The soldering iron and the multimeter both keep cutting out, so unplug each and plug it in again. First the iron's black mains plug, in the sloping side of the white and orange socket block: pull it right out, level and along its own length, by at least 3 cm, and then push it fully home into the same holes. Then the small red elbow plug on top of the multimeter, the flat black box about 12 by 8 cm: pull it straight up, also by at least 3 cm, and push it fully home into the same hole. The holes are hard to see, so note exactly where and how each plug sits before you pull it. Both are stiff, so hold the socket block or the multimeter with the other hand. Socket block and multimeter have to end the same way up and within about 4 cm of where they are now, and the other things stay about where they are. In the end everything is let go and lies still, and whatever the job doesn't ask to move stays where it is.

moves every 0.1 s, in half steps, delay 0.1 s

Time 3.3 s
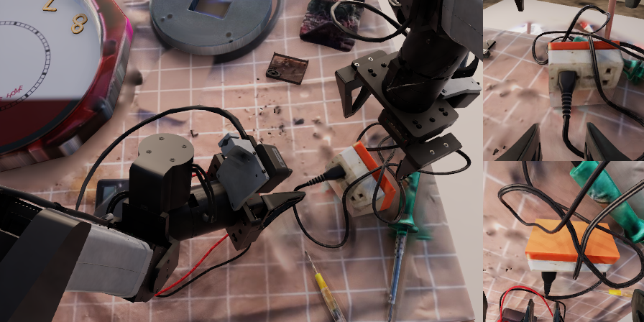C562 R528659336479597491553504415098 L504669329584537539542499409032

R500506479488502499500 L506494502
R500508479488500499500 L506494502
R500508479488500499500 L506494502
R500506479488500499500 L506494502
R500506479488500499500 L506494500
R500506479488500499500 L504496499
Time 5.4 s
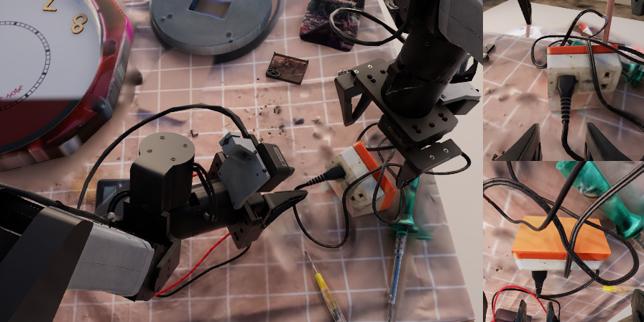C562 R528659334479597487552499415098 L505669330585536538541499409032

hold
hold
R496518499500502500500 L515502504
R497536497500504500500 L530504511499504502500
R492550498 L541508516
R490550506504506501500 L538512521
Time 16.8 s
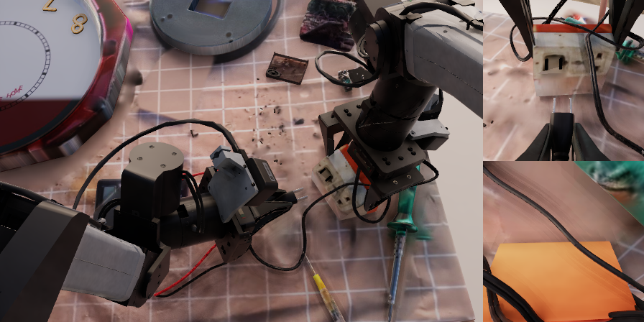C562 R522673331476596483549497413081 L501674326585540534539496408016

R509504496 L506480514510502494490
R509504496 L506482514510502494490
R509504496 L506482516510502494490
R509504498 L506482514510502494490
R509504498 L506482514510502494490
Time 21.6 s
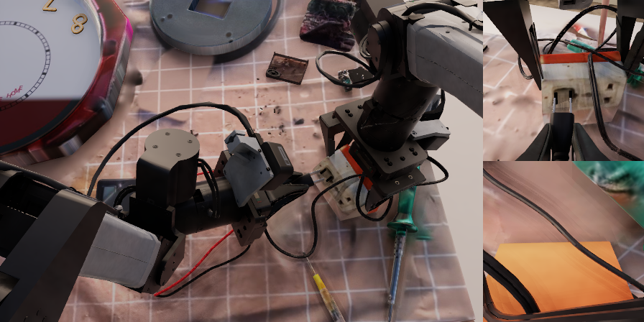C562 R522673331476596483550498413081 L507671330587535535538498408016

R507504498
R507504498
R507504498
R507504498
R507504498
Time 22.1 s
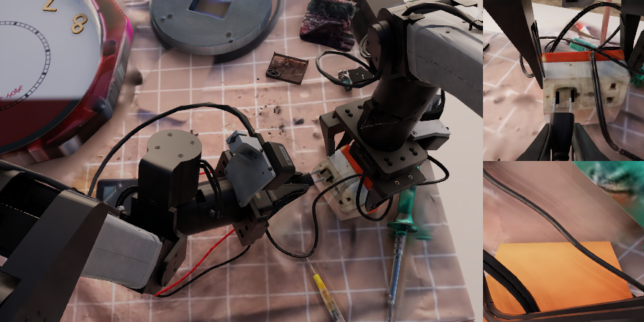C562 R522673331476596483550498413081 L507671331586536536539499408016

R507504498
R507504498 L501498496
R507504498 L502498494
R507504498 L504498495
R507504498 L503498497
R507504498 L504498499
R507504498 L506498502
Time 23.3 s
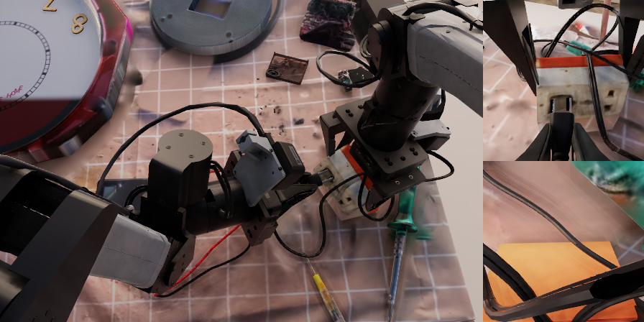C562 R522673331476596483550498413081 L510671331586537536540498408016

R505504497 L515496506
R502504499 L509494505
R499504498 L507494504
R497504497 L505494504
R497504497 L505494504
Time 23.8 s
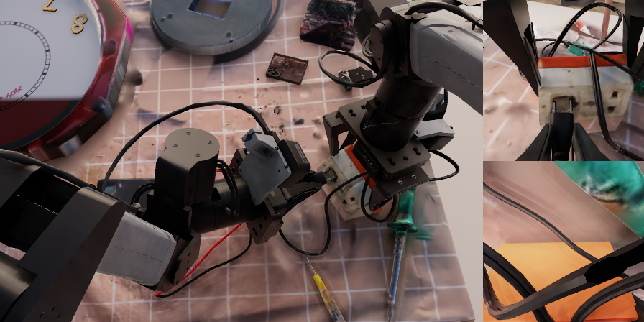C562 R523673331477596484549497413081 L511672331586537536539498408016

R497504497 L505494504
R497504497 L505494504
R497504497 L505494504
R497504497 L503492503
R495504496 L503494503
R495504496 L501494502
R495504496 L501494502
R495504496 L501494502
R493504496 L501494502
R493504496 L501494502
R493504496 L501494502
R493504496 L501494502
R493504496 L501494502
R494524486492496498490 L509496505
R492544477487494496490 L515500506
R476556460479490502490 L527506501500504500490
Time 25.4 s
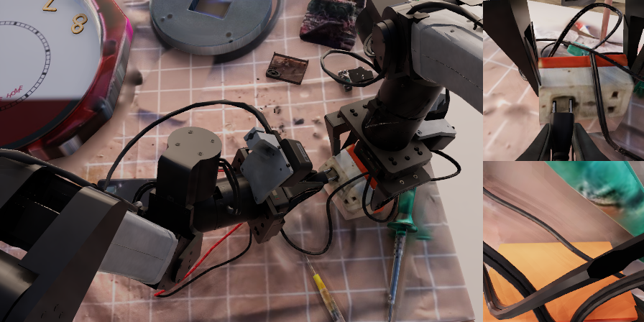C562 R524673331477596484548497412081 L512672332586537536539498408016

R459564445473486509490 L533512495498506501490
R431558433467482520490 L539518486495508503490
R407552422462480531490 L540524476491510504490
R399550416461478537490 L540528470488514505490
R388544411459476543490 L545532465486516504490
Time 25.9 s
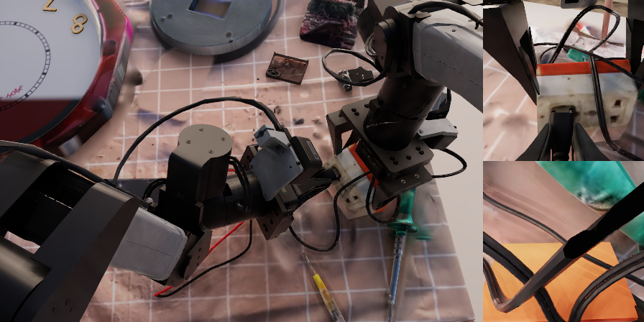C562 R524673332478596484548497412081 L514672333586537536539499408016

R387542413461476543490 L543532464488516505490
R500500500500500500490 L500500500500500500490
R500500500500500500490
R496500501
R491500495
R489502495 L501502498
R489502495 L500500500
R489502495
R489502495
R489502495
R489502495
R489502495
R489500495
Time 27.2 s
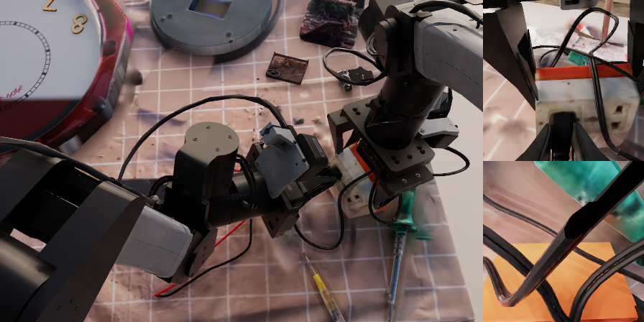C562 R525673332478596484549497413081 L516672333586537536539499408016

R489500495
R489502495
R489502495
R489502495
R489502495
R489502495
R489502495
R491502495
R491500495
R491502495
R491502495
R491502495
R491500495
R491500495
R491502495
R491502495
R491500495
R495500496
R498500499499500502490
R500500500
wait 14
R498500499499500502518 L500500500500500500517
R500500500499500502518 L500500500500500500517
R507468504499500502516 L477482492498498499515
R506428516500502506500 L449470490498492501500
R509370527503496511500 L412452482482476499500
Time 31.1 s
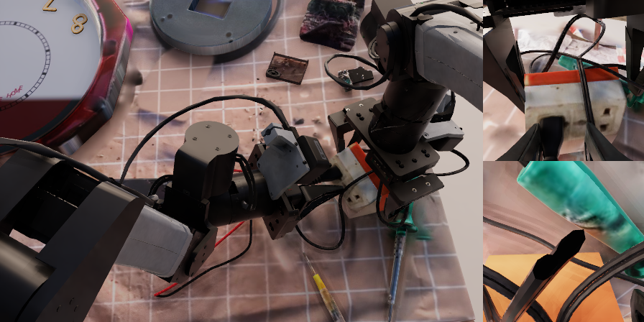C562 R528673331482597483549494413097 L515669331588534532535498406032

R510330532506490516500 L386446477466462497500
R484350519513462528500 L392466478440448494500
R460390495516434538500 L407494483420438490500
R436442478516412546500 L416524487401430489500
R417458483522404556500 L413542490393424491500
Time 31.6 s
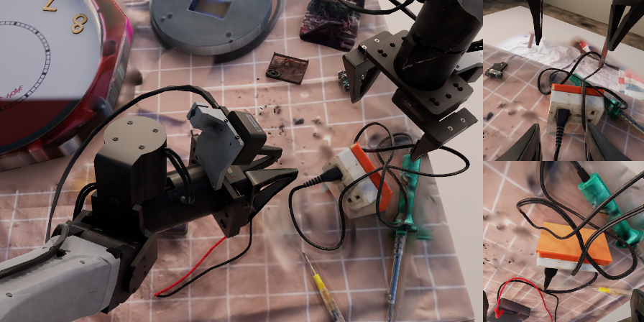C562 R530653338477596487569507428097 L500652328584533544552475419032

R404462496528398562500 L407544493390420492492
R398464503532396565500 L406536495393418491492
R396464506534394565491 L405524497394418491487
R399462505533394567491 L406520495394418491491
R399460503531394567485 L408524489394420491488
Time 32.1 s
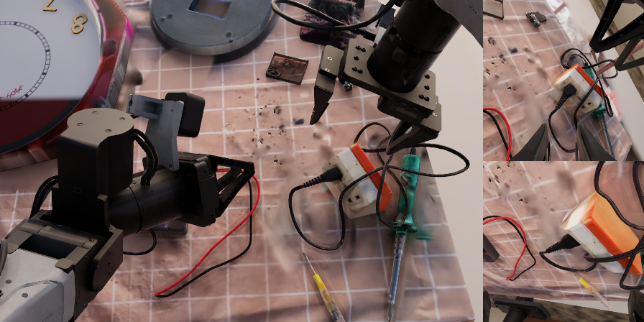C562 R517653338462590479592536485089 L487650327571551549569434470016

R401460499529394568489 L408530481394420493493
R394464493530398571484 L411540477398416492488
R388468485533402574489 L412546480402412494491
R380472477538408579485 L416560483407408493500
R373476477542414587490 L416564487410404496500
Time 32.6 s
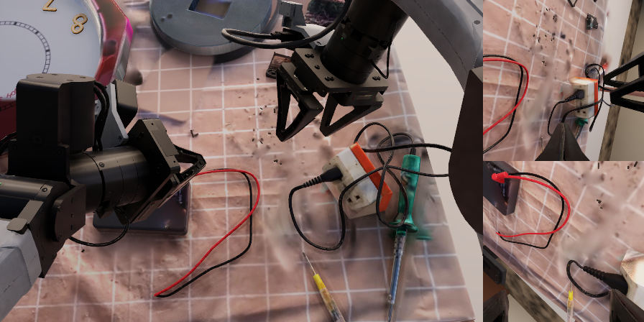C562 R503655338454581464566558548065 L475650328558568544558427537000

R368478482545418591485 L418562490414402497500
R366486488547420594489 L417556492418400498500
R366490490547422594484 L415552491421400499500
R366490490546422596489 L416552489421402499500
R371482495545430593485 L423552487427408501500
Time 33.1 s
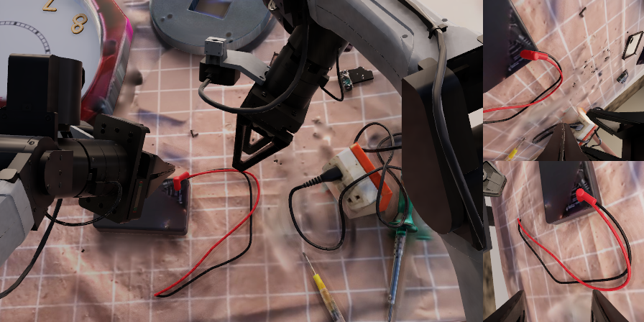C562 R484662333445569453503558582040 L465656329545581536518452586000

R378478497541436590490 L430554485431416502500
R401488499530454573494 L449562482443434505500
R420502503517470559500 L463570484454448508500
R444490501507486543500 L472558482468466512500
R455474504501496534500 L472542482477476514500
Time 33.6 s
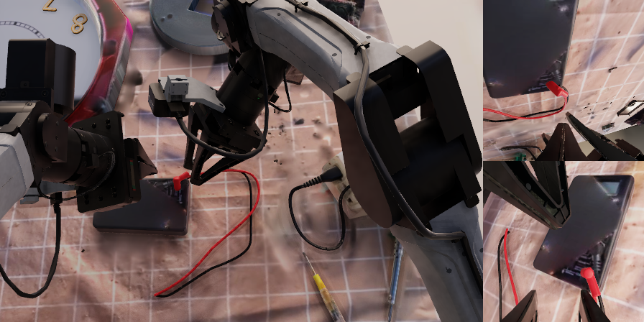C562 R471670333442561446460537584030 L460664331540587528485477596000

R462456504498500529500 L472530480481484516500
R464450502497502526500 L472528475483486516500
R465452501495504526500 L472530475483488516500
R466454497492504523500 L472528475483490516500
R468456497492506523500 L474528474483490516500
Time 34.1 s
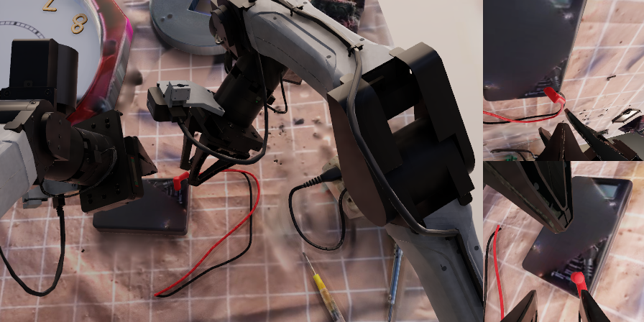C562 R470670334441561447457532585030 L460664332539587528482477596000

R468456497490506522500 L474528474483490516500
R468456495490506520500 L474530474483490516500
R468456495490506520500 L474528474483490516500
R468456495490506520500 L472528474483490516500
R468456495490504520500 L472528474483490516500
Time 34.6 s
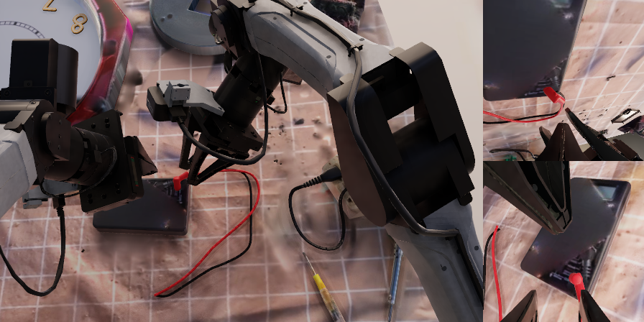C562 R470670334441561447457532585030 L460664332539587528481478596000

R471456494490504520500 L472530474483492516500
R469456493488504520500 L474528474483492516500
R471456494488506520500 L474528474483492516500
R500500500500500500500 L500500500500500500500
hold
R498496499
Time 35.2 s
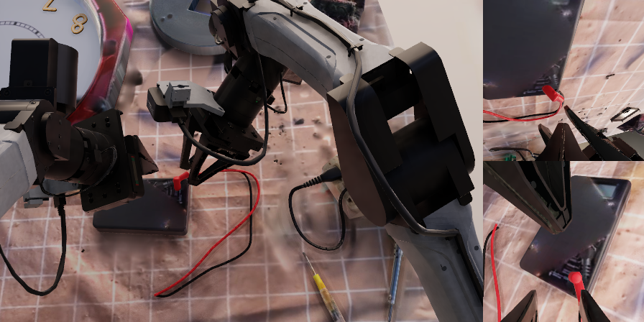C562 R470671334442562447457532585030 L460663333541586529481476595000

R485484500498502508500 L490508491494498507500
R482478499495504511500 L485512487491496510500
R480476498494504513500 L485512486491496510500
R480474497494504513500 L485512487491496510500
R480472498494504513500 L485512487491496510500
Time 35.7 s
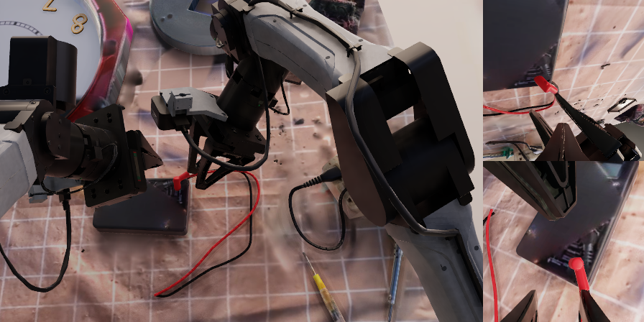C562 R472674334445565448457531585030 L461662334544585531482475595000

R478472498494504513500 L483512487491496510500
R478470498494504513500 L485512487491496510500
R478468498494504513500 L485512487491496510500
R469448498490506520500 L472516475485492517500
R461426498486510527500 L458520465477488525500
R451404497482512534500 L451532461473488530500
R441386496479514540500 L448542456470486533500
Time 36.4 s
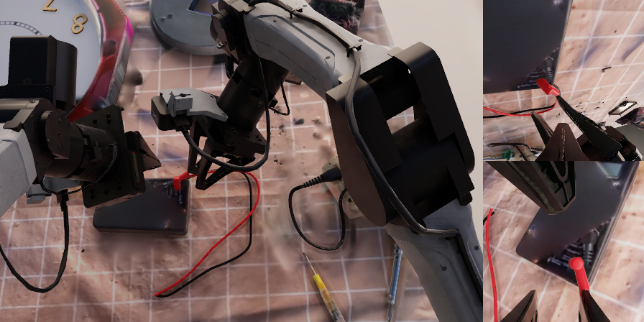C562 R471672334444564448457531585030 L460662333540587529482476595000

R443408495479514538500 L454554462474488528500
R448440494478512533500 L465560468477490523500
R458468493480510528500 L475562472481492517500
R460484495483510524500 L478566473483492516500
R464496494484508520500 L480564476486492515500
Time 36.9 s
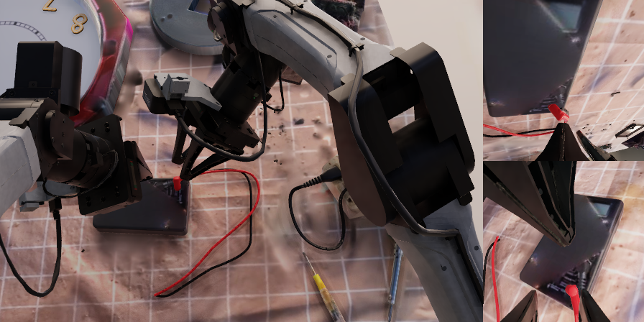C562 R468669335436556448456530585030 L457668331535590525481481596000

R464498496486508519500 L481562480488492513500
R463494498486506519500 L483556481488492513500
R464488496486506519500 L484550481488494513500
R466480497486506519500 L483542479488494513500
R466472497486506519500 L484536477486494513500
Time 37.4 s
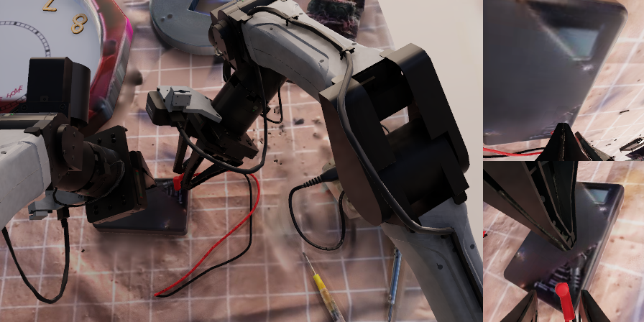C562 R467675335436556447457530585030 L457674332534590526481480596000

R468466495486506519500 L483532472486494513500
R469466493484506519500 L483532472486494513500
R469464493486506519500 L481530470486494515500
R469464493484506519500 L481530470484494514500
R469464493485506517500 L482530468484494514500
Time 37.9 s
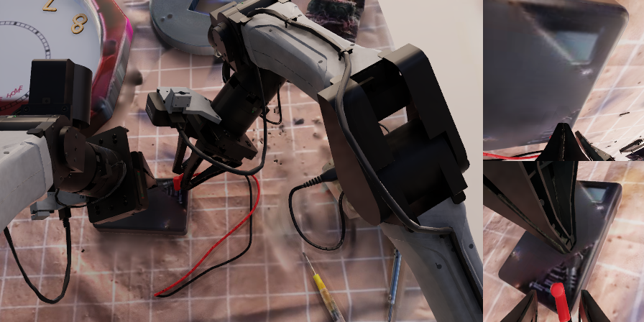C562 R467675335436556448457530585030 L457675332534590526481480596000

R471464494485506517500 L481528470484494512500
R471462494485506517500 L481528470484494512500
R471462494485506517500 L481528470484494512500
R471462494485506517500 L481528470484494512500
R471462494485506517500 L481528470484494514500
R471462494485506517500 L481528472486494515500
R472464494487506517500 L481528472486494515500
R478466496489506516500 L481528472486494513500
R484472498492504512500 L481528470484494512500
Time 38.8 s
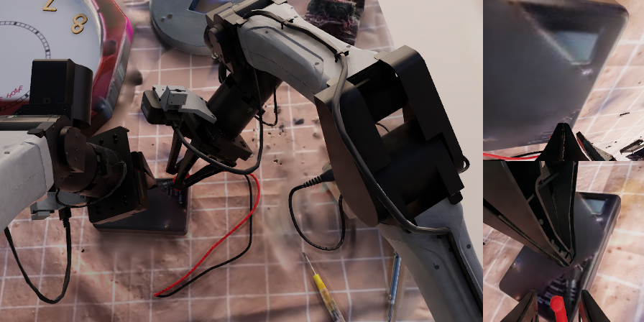C562 R464673334433552447457531585030 L457675332534590526481480596000

R488476499493504510500 L481528470484494512500
R490478499495504511500 L481528470484494512500
R490480499495502509500 L481528470484494512500
R490480499497502510500 L481528472484494514500
R492480500497502510500 L481528472486494515500
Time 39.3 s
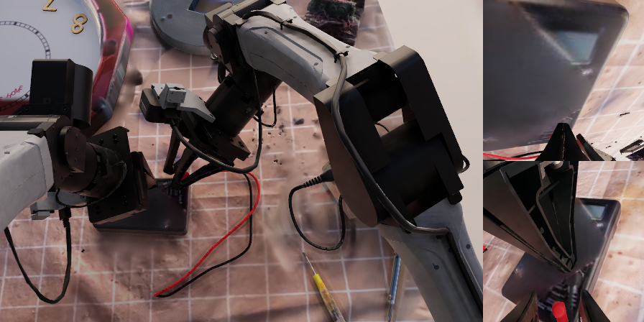C562 R464673334433551447457532584030 L457675332534591526481480596000

R492480500497502510500 L481528472486494515500
R492480500497502510500 L481528472486494513500
R492480500497502510500 L481528472484494512500
R490480499497502510500 L481528470484494512500
R492482500497502510500 L481528470484494512500
R494484500498502508500 L481528472486494513500
R496488501 L481528472486494513500
R496488501 L479528471486494515500
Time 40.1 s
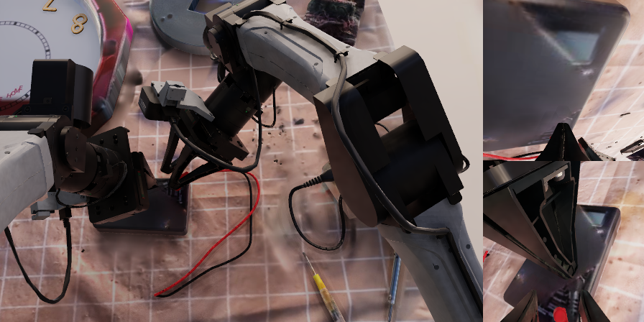C562 R463672334431549446457533584030 L457675332534591525481480596000

R498490501 L479528469484494514500
R498490501 L479528469484494514500
R498490501 L481528470484494512500
R498490501 L481528472486494513500
R498490501 L481528472486494513500
R498490501 L481528472486494513500
R498492501 L481528470484494514500
R498492501 L479528469484494514500
R499494502 L479528469484494514500
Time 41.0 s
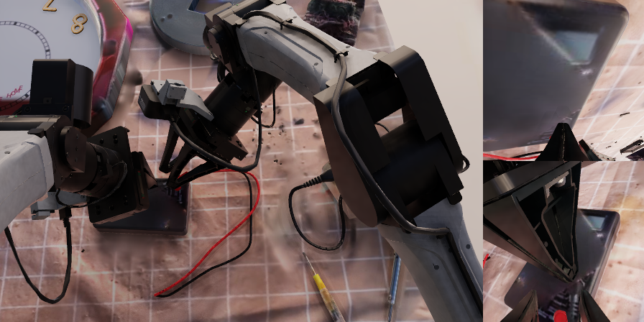C562 R463671334430547446457532584030 L457675332534590526481480596000

R500494500 L481528472486494513500
R500494500 L481528472486494513500
R500496500 L481528472486494513500
R500496500 L481528470484494512500
R500500500 L500500500500500500500
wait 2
L492506492496498505500
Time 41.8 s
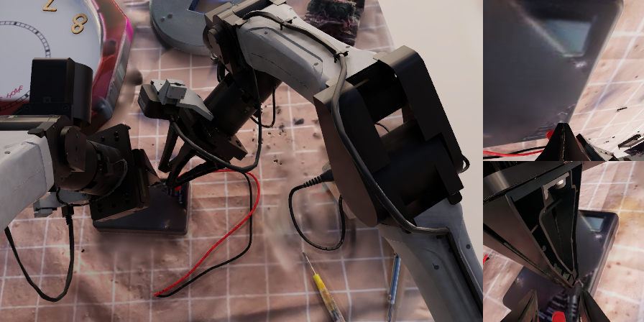C562 R463671334430547446457532584030 L459674333537589528481478596000

L489508489494498507500
L489508489494498507500
L489508489494498507500
R500496500 L489508489494498507500
R500496500 L489508489494496507500
R504502499 L486514482494496507500
R509508498 L482520474494496507500
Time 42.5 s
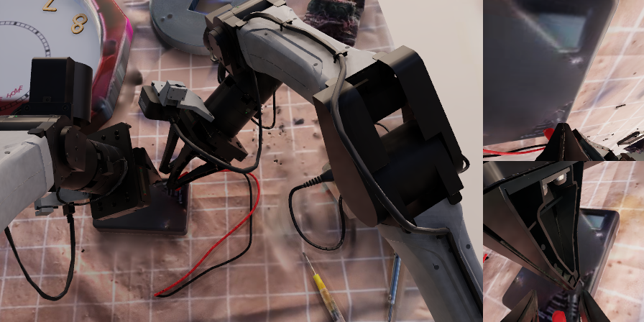C562 R463672334430547446457533584030 L459674334537589528481478596000

R511508499 L481524470492498506500
R510504501 L481524466492498506500
R507498504 L481518472494496507500
R507496504506498502500 L482514474494496507500
R507496504506498500500 L483512479494496507500
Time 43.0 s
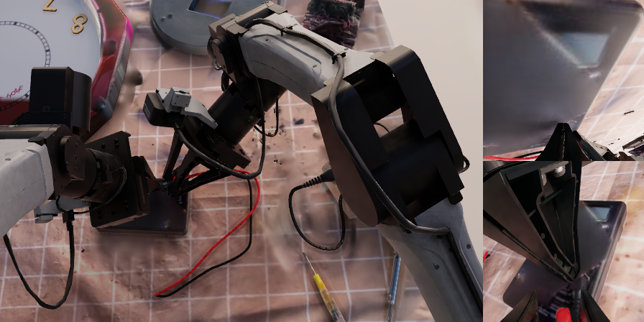C562 R464674332430546445457535584030 L458676331537589527482479596000

R507496504506498500500 L484510481494496507500
R507496504506498500500 L485510479494496507500
R507496504506498500500 L485512479494496507500
R507496504506498500500 L485512479494496507500
R507496504506498500500 L485512479494496507500
R507496504 L485510479494496507500
R507496504 L485510479492496506500
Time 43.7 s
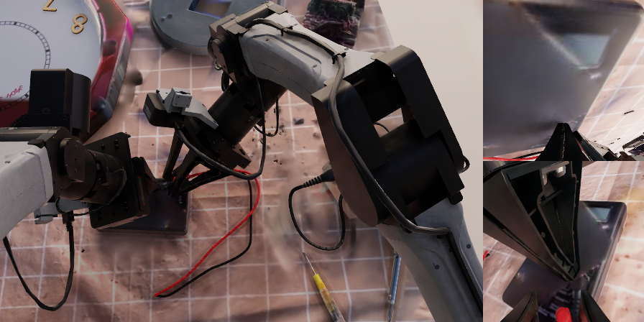C562 R464674333430546445457534584030 L458676332537589528482478596000

R506496502 L485510479492496506500
R504496501 L485512479492496506500
R502496499 L484510481494496507500
R502496499 L484510481494496507500
R502496499 L485512479492496506500
R502494501 L485512479492496506500
R500494500 L485512479492496506500
R500494500 L485512479492496506500
R500496500 L485512479492496508500
R500496500 L485512479492496508500
R500496500 L484510481494496507500
R500496500 L484510483494496507500
R500496500 L484510483494496507500
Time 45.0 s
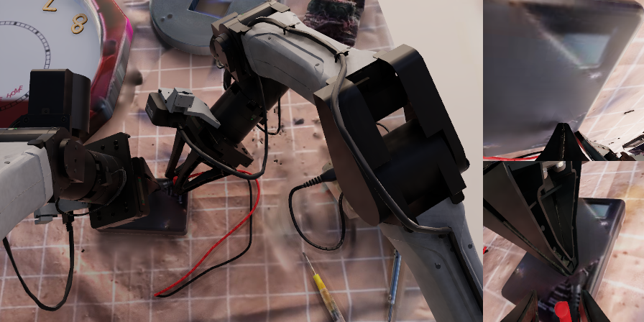C562 R464675333430547446457532584030 L458676331537589528482478596000

R500496500 L485510486494496507500
R500496500 L488510484494496507500
R500496500 L488510484494496507500
L488510484494496507500
L488510484494496507500
L488510484494496507500
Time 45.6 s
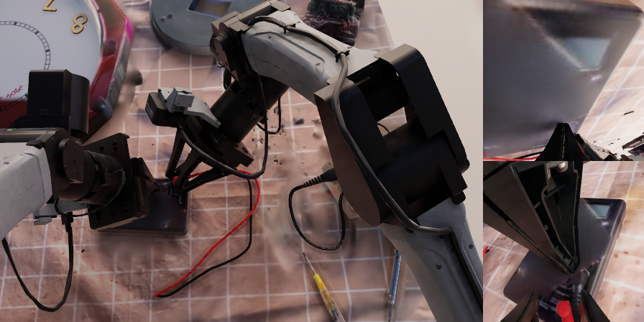C562 R465674333431547446457532584030 L458676331537589528482478596000

L489508487494498507500
L491506489495498505500
L492506492
L494506492
L494506492
L494506492
L492506492
L494504492
L494506492
L494506492
L494506492
L494506492
R499502502500500500492 L494504492
R501502504500500500492 L494504492
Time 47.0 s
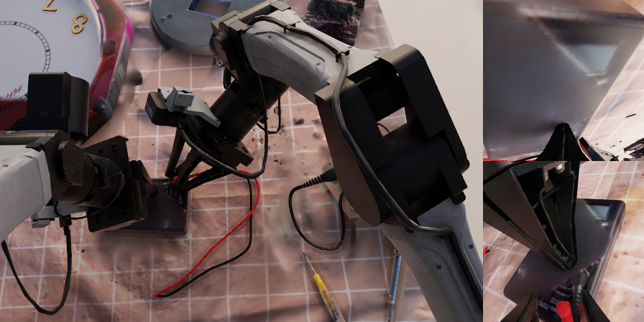C562 R464674333430547446456532584026 L457676330536589527481478596000

R501508502500500500488 L496506493
R502514501498500499492 L496504493
R502518499496500499487 L498504493
R502516499498500499489 L498504493
R503516497496500499492 L497504495
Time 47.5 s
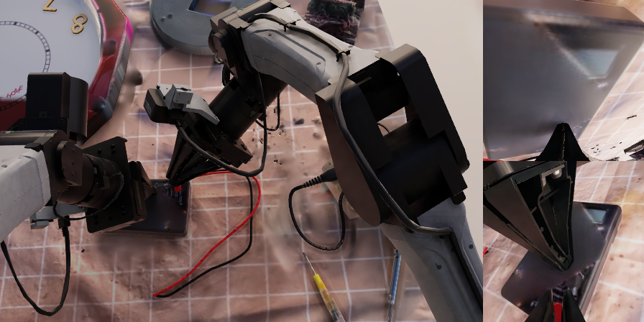C562 R464673334430547446456531584007 L457676330535590527481479596000

R503516497496500499494 L497504495
R502516499496500499495 L497504495
R502516499496500499495 L497504495
R502516499 L497504495
R502516499 L497504495
R502516499 L497504495
R502516499 L497504495
R502516499 L499504496
R502516499 L499504496
R503516497 L497504495
R502516499 L499504496
R503516497 L499504496
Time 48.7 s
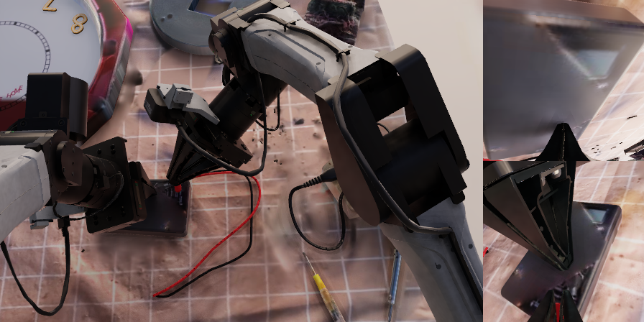C562 R464673334430547446456531584007 L457676330535590527481479596000

R503516497 L499504496
R502516499 L499504496
R502516499 L499504496
R502516499 L499504496
R502516499499500498516 L499504496
R502516499499500498516 L499504496
R502514499499500498512 L499504498
R502508499 L499504498
L499504498
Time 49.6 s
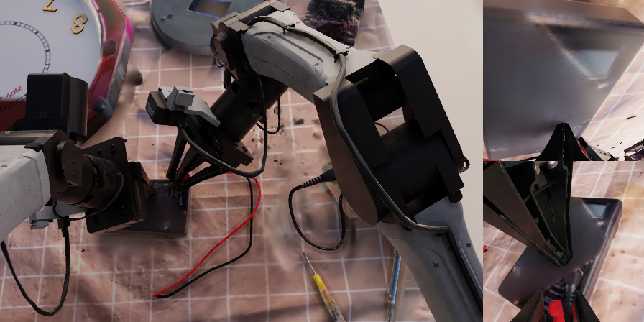C562 R464675334430547446457533584021 L457676330535590527481479596000

L499504498
L499504498
L499504498
L499504498
L499504498
L499504498
L499504498
L499504498
L499504498
L499504498
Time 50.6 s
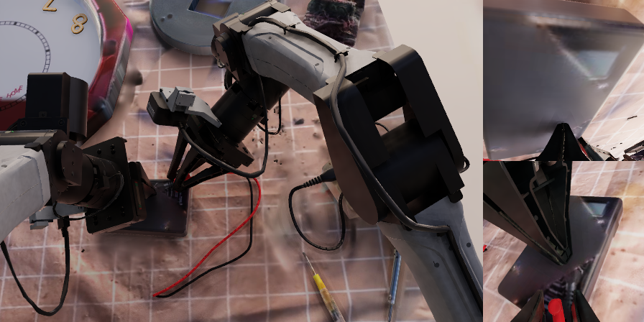C562 R464675334430546446457533584021 L457676330535590527481479596000

L499504498
L499504498
hold
L499504498
R502500499
R503500497 L499504498
R503500497502500499493
R503500497501500498493
R505500495499500498487
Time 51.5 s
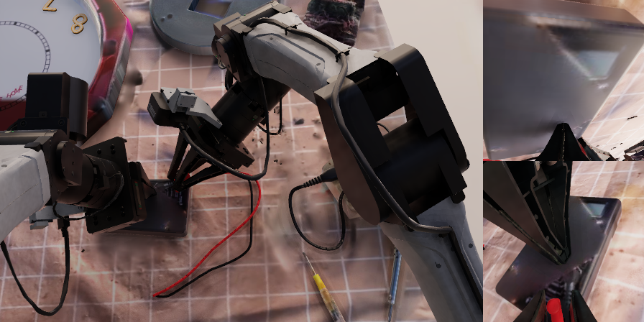C562 R464675334429547447456530585015 L457676330535590526481479596000

R505500495497500497489
R503500497499500498491
R502500501501500498493
R502500501501500498495
R502500501501500498495
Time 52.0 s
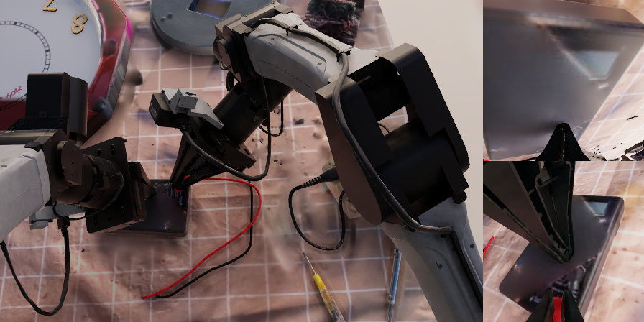C562 R465675333430546446457532584008 L457676330535590526481479596000

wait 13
R497486503502500501493 L486544453476496510500
R496474505506500502493 L471586409453494518500
R489436511508500508493 L461610379439492525500
R483398516512502518493 L453630354427492530500
R478372519510502524493 L453626356429492530500
R474346520508506531493 L455624357430492528500
R474340520507506533493 L454624359432492529500
R474342520506508537493 L454624359432492529500
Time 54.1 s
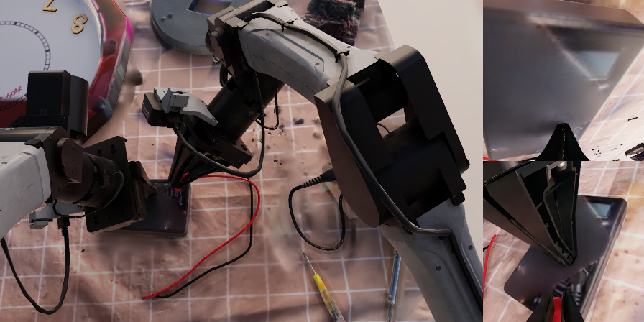C562 R464669334432551447456530585008 L457676330535590525481480596000

R482376514503506528493 L454624359432492529500
R492424500494502515493 L455624357432492529500
R497452495488502507493 L456618365436492528500
R501462496489502503493 L459610372439492527500
R504478495489502501493 L467584402455494521500
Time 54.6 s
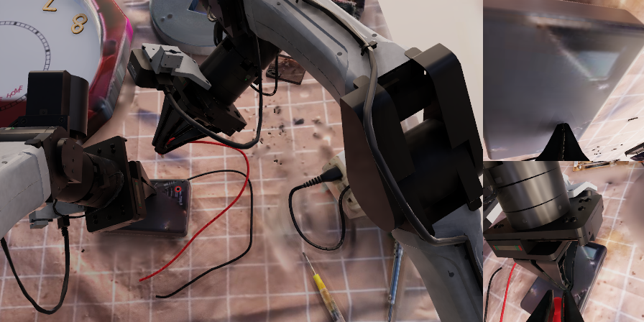C562 R463655336429550451455521587008 L457676330535590525481480596000

R503488497489500501493 L478556431471496515500
R502510492485502502493 L485534458483498510500
R501530490483502501493 L492512483496500505500
R501548488479502500493 L495510488497500503500
R501552490481502503493 L497510489498500501500
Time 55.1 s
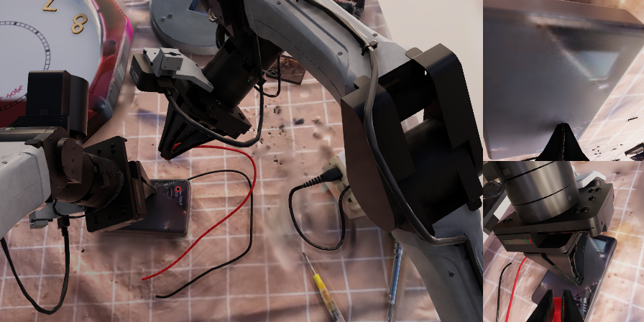C562 R465657334432552449456527586008 L457676330535590525481480596000

R495536496486504506493 L497510489
R492526500487504509493 L497510489
R490512506491504510493 L497510489
R488504507491504510493 L497512489
R488504505491504510493 L497510489
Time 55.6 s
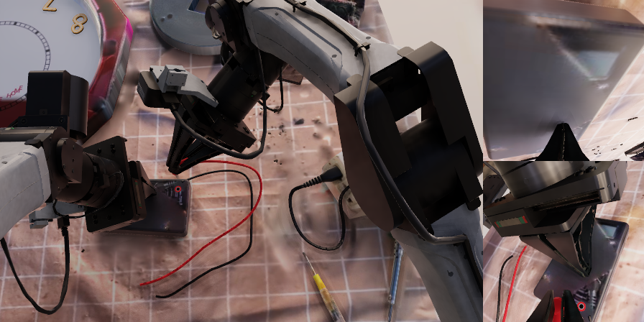C562 R466662332433552447457531585008 L457676330535590525481480596000

R490504506491504510493 L497512489
R490504506491504510493 L497512489
R490504506489504509493 L497510489
R491504504489504509493 L497510489
R491504504489504509493 L497510489
R491504504489504509493 L497512489
R491504504489504509493 L497512489
R491504504489504509493 L497510489
